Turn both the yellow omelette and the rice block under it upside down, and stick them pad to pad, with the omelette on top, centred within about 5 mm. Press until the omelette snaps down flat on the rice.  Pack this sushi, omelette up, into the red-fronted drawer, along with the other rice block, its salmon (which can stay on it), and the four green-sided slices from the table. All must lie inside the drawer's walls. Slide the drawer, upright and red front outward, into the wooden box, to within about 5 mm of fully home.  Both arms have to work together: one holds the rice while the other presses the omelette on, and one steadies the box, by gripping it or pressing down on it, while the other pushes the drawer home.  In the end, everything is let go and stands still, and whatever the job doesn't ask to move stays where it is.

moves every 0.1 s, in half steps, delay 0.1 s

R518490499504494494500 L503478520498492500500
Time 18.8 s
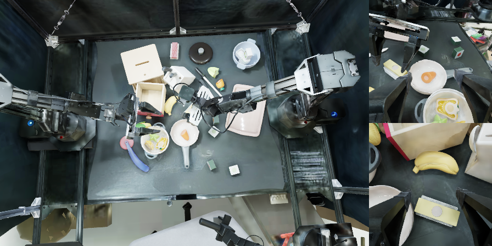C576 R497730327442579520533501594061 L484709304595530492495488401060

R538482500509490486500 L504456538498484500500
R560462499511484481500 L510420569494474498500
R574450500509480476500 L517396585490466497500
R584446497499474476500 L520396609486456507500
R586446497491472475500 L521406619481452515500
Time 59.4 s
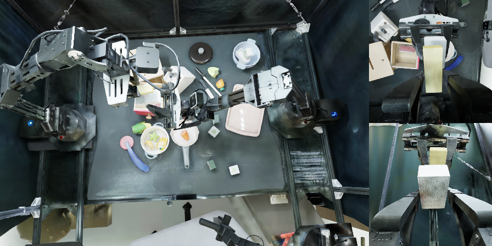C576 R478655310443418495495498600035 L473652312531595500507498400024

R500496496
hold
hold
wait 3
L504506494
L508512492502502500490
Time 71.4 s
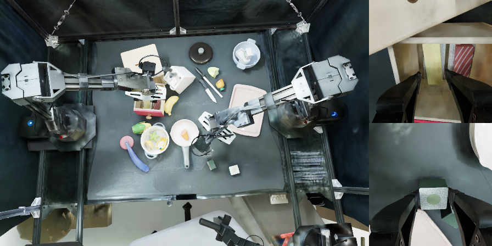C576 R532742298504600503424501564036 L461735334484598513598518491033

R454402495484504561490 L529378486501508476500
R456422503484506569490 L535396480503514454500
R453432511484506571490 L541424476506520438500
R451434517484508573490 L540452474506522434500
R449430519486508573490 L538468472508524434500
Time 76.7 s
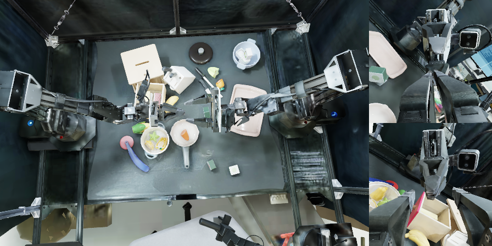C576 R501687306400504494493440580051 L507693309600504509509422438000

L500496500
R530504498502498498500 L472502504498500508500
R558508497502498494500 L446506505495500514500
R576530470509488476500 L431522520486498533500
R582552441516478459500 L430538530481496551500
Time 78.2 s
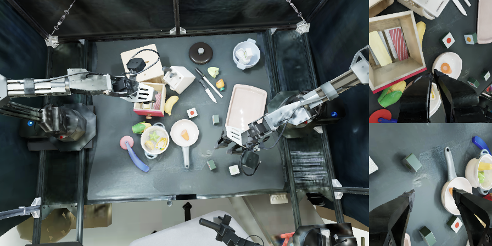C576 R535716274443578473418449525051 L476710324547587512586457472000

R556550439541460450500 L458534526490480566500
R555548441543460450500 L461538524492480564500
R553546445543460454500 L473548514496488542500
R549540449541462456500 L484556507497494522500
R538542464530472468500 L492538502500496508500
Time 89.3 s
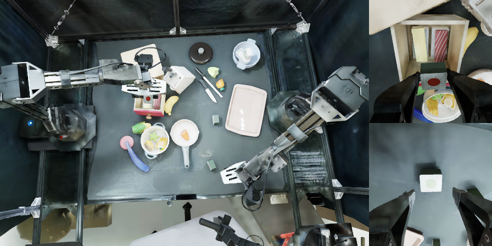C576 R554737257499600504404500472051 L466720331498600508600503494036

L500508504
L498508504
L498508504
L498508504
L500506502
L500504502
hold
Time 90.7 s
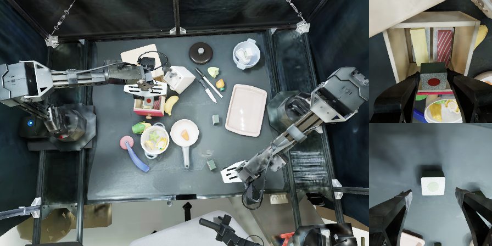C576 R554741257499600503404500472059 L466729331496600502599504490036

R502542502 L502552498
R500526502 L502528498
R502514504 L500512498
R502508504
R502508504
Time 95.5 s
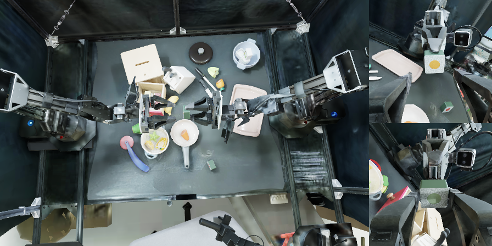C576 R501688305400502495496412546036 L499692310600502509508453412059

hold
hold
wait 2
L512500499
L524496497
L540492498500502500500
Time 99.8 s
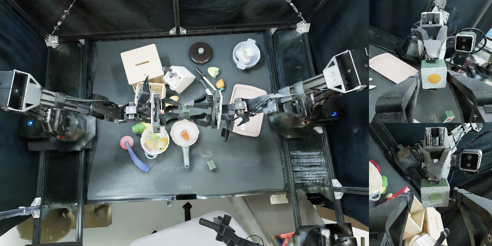C576 R501688305400502496496412547055 L508691309600501508507453412034

L500504498
L500504498
L500504498
R530500494502498498500 L470508504496500508490
R560504493502496494500 L441512509491498516490
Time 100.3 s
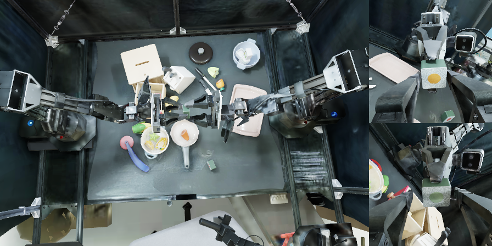C576 R502688305400503496496412547056 L508691309600502508508453412034

R566532466510486471500 L428520528480494533490
R558558435517476451500 L429532548469488550490
R547572417524470437500 L434542564462480560490
R541574416528468435500 L436546568462476564490
R535564418528466435495 L442536565464472564490
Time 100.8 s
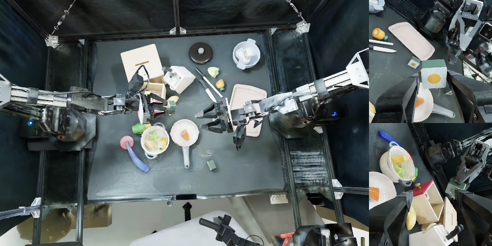C576 R513698296406532485465413534056 L493699316593536511531443424034

R533562422530466436495 L446530563466470562490
R530556426532466438493 L448528563472468563490
R528556428532466438500 L451526559474466563490
R530556430534466436494 L453526555474464565490
R530554430534466438495 L455526553476462565490
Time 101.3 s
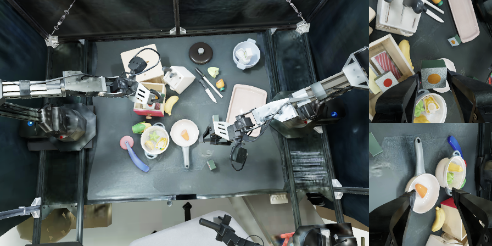C576 R520711281433571479426433505049 L481707327565575515569450448034

R530554432538466438493 L455524551478462567490
R530552436538464438495 L455524550480460567490
R530548440537466442500 L457528548482462563490
R529542444535468446500 L461532544485464559490
R524544457526474459500 L474544533490476537490
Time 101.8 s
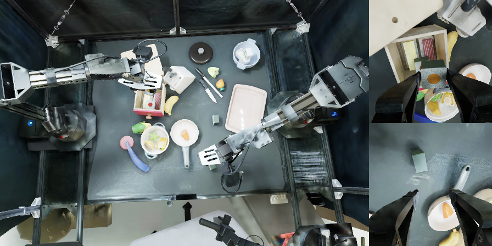C576 R528726267482598494407481470041 L468715337511599510598491480034

R518546469520480471500 L485554519497486520490
R509530482511488485500 L495534512500492506490
R507510490504494494500 L494518508500496504490
R504498492 L490508505
R504498494 L490506505
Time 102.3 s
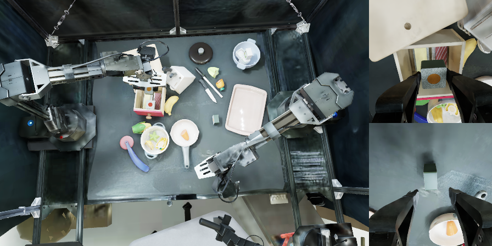C576 R531733263498600504408500461041 L467721339499600508599502487034

R504496494 L490504505
R506498494 L490504505
R504498494 L492504504
R502498496 L494502502
hold
hold
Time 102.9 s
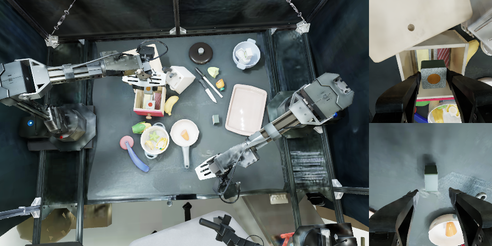C576 R531733262498600504409500459041 L466722340498600508599503488034

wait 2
R502510502500498500506 L500518498500498498490
R506522504500498500506 L500538498
R508540506 L504554500
R510554509 L508564502
R508552506 L506556504
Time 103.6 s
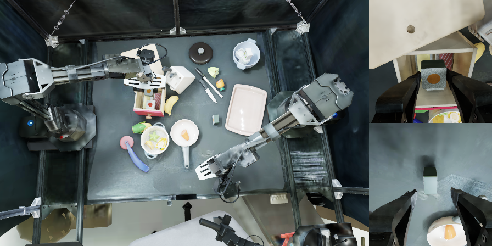C576 R531736262497600504409499458046 L465729340498600508599503489034

R506544506 L506546504
R506530506 L504526504
R508520508 L502510502
R510512509
R510510507
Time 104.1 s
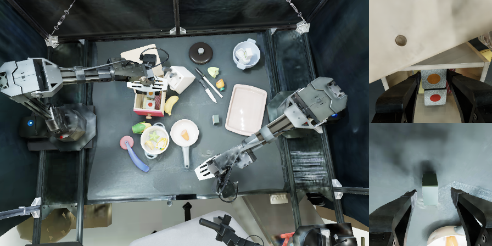C576 R531741262497600503409499458046 L466736340498600508599503489034

R508510508
R508510508
R506508506
R504504504
R502502502
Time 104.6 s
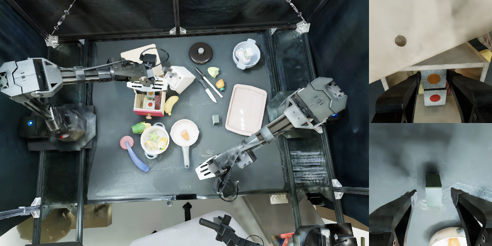C576 R532742262498600504409500458046 L466736340498600508599503489034

hold
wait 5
R498500500500500500460 L500500500500500498514
R500500500500500500460 L500500498500500498508
R500500500500500500468 L500498500500500498506
R500500500500500500480
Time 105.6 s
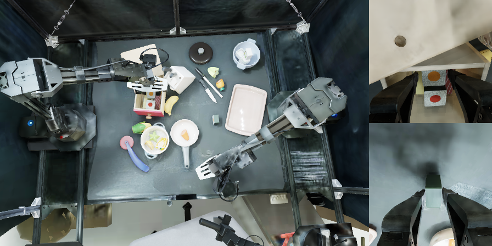C576 R532743263498600504409500458021 L466736340498600508599503489042

R500500500500500500480
R500500500500500500480
R500468500
R500436500
R481410517487504521490
R462400532474510543490
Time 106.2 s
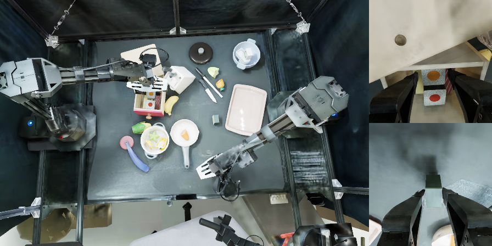C576 R533738264499600505409501458021 L466736340499600508599502490042

R451418555467516558490 L500472500
R448442567464518564490 L500444496
R448454571468518568490 L508402492500504500500
R448458573472520571490 L517374489502508498500
R448456575476522571490 L546384463502544494500
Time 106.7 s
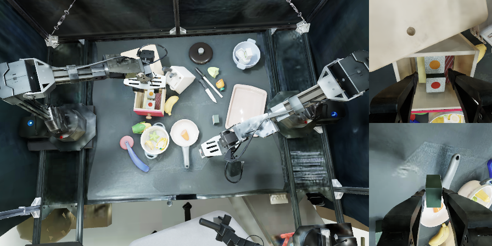C576 R522724275456589485416454472021 L465726340498600507599503490042

R447454579480522571490 L570408436502580494500
R445454583486524571490 L587434417504600492505
R445454587490524574490 L591448411504606492505
R445452587494526570490 L593456409506608492510
R449458585498526566490 L595458409507606490508
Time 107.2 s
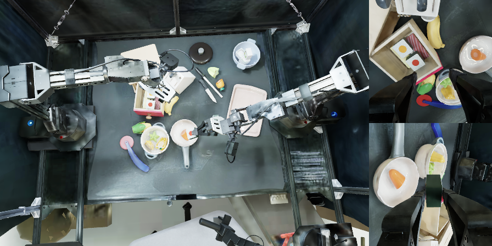C576 R510715290418555484446417488021 L478709329506599508578500438045

R462468570501520550490 L591458413509600490511
R471476556502516540490 L587458417509592488508
R484488533501510522490 L570482438507568490505
R493498516499506510490 L555504455504546492500
R500504504 L534510474502522496500
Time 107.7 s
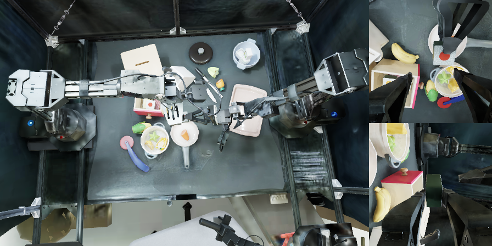C576 R501707304402521497479402494021 L497702312517598505512503401059

R500504504 L521504487500508496500
L515498491
L513496491
L511496491
L511496491
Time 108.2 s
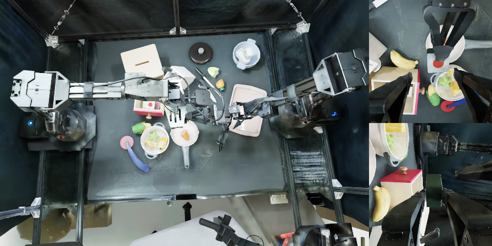C576 R501707304402521497480402494021 L499703312518598504507503400059

L509496490
L506498494
L504498498
hold
hold
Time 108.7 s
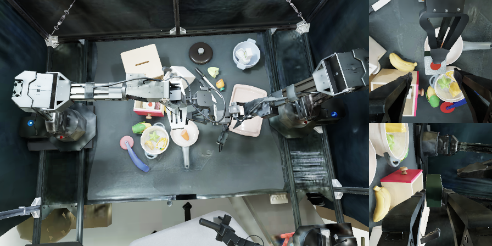C576 R501707304402521498480402494021 L501703311519598504506503400059

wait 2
L502510496502500500500
L504522492
L506536492504500502500
L504548496
L500546500
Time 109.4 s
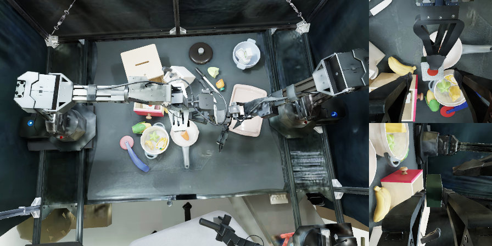C576 R501707304402521498480402494021 L503704309521598505505504400059

L498540504
L494526504
L492518504
L492512504
L492510506
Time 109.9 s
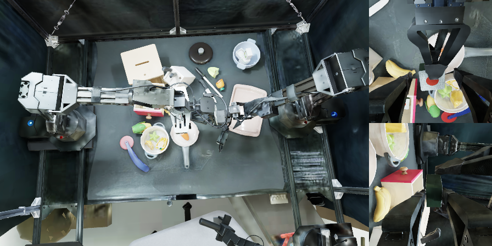C576 R501707304402521498480402494021 L504710309520598505504505400059

L492510504
L494508502
L496506502
L498502502
hold
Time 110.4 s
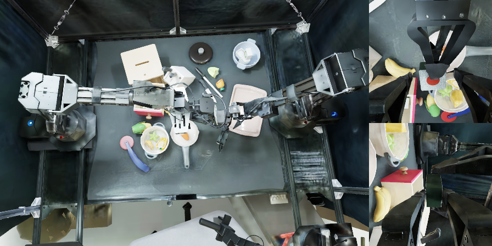C576 R501707304402521498480402494021 L503711309519598506505505400059

hold
hold
L500500500500500500460
L500500500500500500460
L500500500500500500460
L500500498500500500465
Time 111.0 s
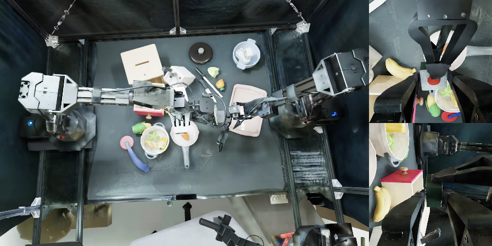C576 R501707304402521497480402494021 L503711309519598506505505400036

L500498498500500500465
L500500500500500500465
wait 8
R500500500500500500522
R500500500500500500522
R500500500500500500517
hold
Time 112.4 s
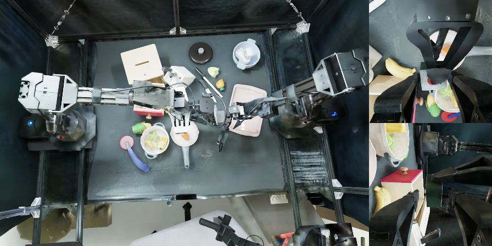C576 R501707304402521497480402494040 L503711309519598506505505400036

hold
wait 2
R528498502500500496500 L472506498500496500490
R556494503500498492500 L444512499500492500490
R570504506499498474500 L423504524494452502490
R572520506499496456500 L415496551490414503490
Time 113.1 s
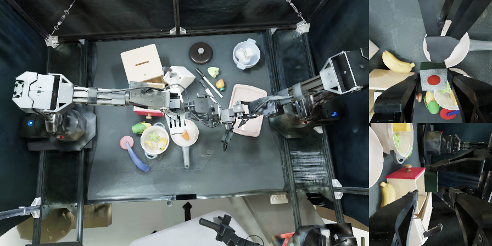C576 R505707305403523498477403495041 L498714310517598506508505400036

R566538508499496440500 L414496569490396505490
R560544509502498434500 L413498579492390508490
R552540509504498432500 L414498573494392508490
R546534507504498432500 L414500569496394508490
R542528506504498432500 L420508564498400506490
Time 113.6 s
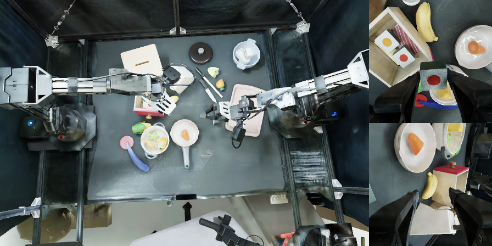C576 R520717306422563496437422493041 L478715321506599508576501435036

R540526506506498432500 L424520560498406506490
R538530506508500430500 L450538539500444504490
R536528506508500430500 L475550521502476502490
R532526506508498434500 L492536508
R530524504508498438500 L496520504
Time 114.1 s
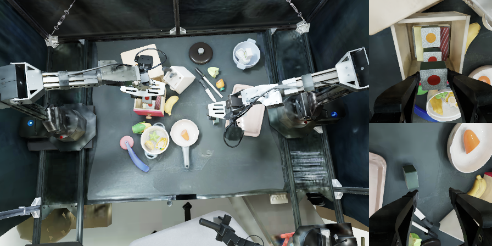C576 R532726309471596501405471490041 L465721330498600508599503489036

R522528503507498452500 L496512502
R514532501506496466500 L496510502
R506520500503498484500 L496510502
R500506498500498494500 L496508502
R496496496 L496506502
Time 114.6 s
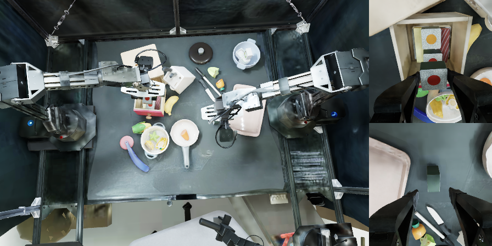C576 R537733310499600505400500490041 L465722330498600508599503489036

R496494496 L498504500
R496494496
R496494496
R496496496
hold
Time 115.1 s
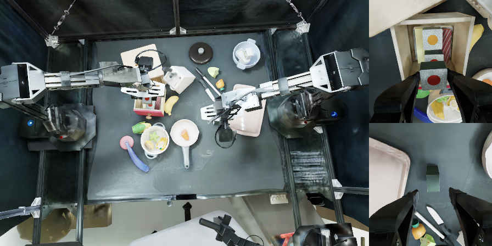C576 R537733310500600505400500490041 L465723331497600509599504489036

hold
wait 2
R502512498500496500500 L502512498
R506526500500494500500 L502524496502498498490
R506542500 L504534496
R510554501500496498500 L508538496
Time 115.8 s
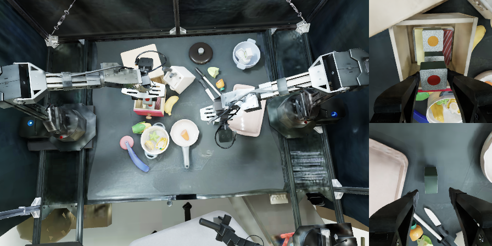C576 R536735309499600504401499488041 L465726331498600509599503490036

R510550501 L506534498
R508540500 L506528500
R508526500 L504516498
R508514500 L502506498
R510508501
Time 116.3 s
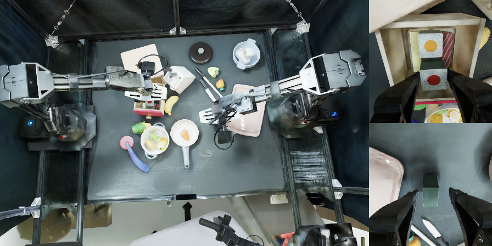C576 R536742309499600504401499486041 L466732331498600509599503490036

R510506501
R510506501
R510506501
R508506500
R506504500
R504502500
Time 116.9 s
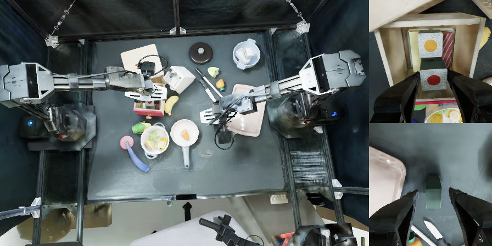C576 R537743310499600504401500486041 L466732330498600510599503490036

hold
hold
hold
R500500500500500500460 L500498500500500498514
R500500500500500500460 L500500500500500498508
R500500500500500500473 L500498500500500498506
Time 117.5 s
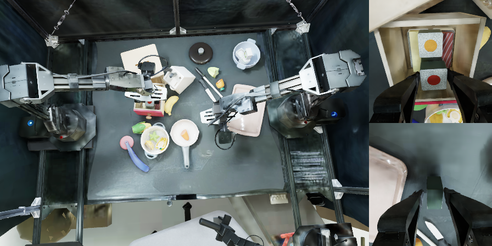C576 R537743310500600504401500486027 L466732330498600510599503490036

R500500500500500500480
R500500500500500500480
R498500500500500500480
R500470500
R500440500
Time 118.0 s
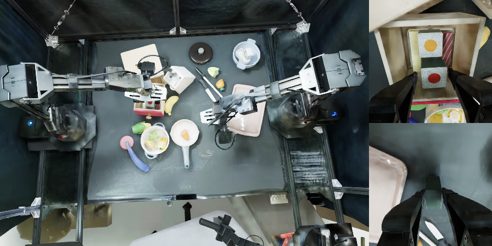C576 R537743310500600504401501486021 L466732330499600510599502490044

R480414497499500526490
R460404496495502550490
R448424495492502566490 L502474498
R444446493492502570490 L502448496
R440458495492504572490 L517412489500512498500
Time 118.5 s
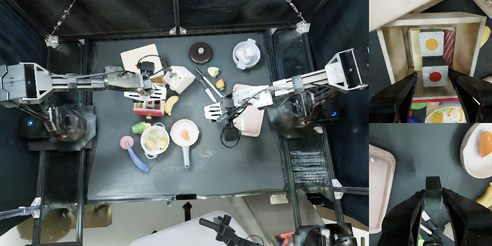C576 R531728309474597502404474487021 L465730330498600509599503490044

R438458494492504574490 L531390480502526496500
R436456492490504576490 L556404465502560496500
R432452492492504576490 L575426452502586494500
R430450492492504574490 L585446445502598494505
R428446490492504574490 L587454443502600494505
